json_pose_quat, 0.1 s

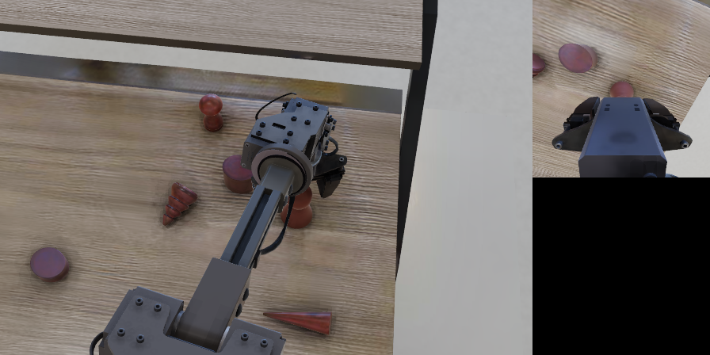R 372 -92 65, 2 0 -100, 30 -95 0, 51. Camera 65 -83 745, 43 4 -90, 8 -100 0
{"arm": {"position": [0.372, -0.092, 0.065], "rotation": [0.000, 0.988, 0.154, 0.010], "gripper": 0.051}}

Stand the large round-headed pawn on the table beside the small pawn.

{"arm": {"position": [0.371, -0.094, 0.056], "rotation": [0.000, 0.987, 0.158, 0.011]}}
